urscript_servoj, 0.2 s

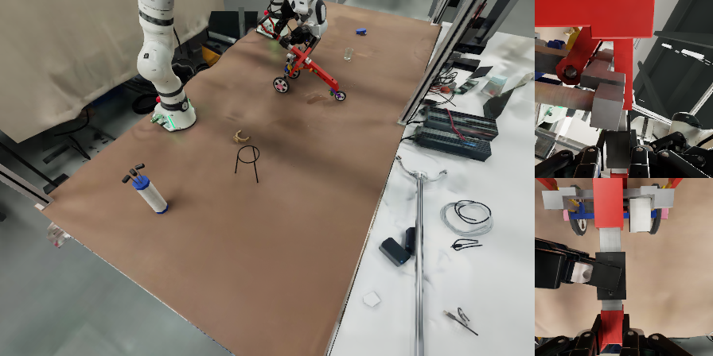R joints 31 20 25 -94 13 96 51, 264 -6 265, -45 -3 -89, 6 -100 0, 23. L joints -6 25 -30 -136 -109 103 47, 310 0 234, -19 -98 11, 46 2 89, 25. Camera 855 -1124 852, -29 49 -82, 87 49 -2
servoj([0.5409, 0.3507, 0.4374, -1.6416, 0.2196, 1.6780, 0.8816]) # right
rq_move(188) # right
servoj([-0.1107, 0.4414, -0.5252, -2.3780, -1.8937, 1.8002, 0.8186]) # left
rq_move(184) # left

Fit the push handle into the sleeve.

servoj([0.5408, 0.3488, 0.4374, -1.6440, 0.2199, 1.6798, 0.8811]) # right
rq_move(254) # right
servoj([-0.1101, 0.4293, -0.5304, -2.3915, -1.9016, 1.7986, 0.8212]) # left
rq_move(254) # left
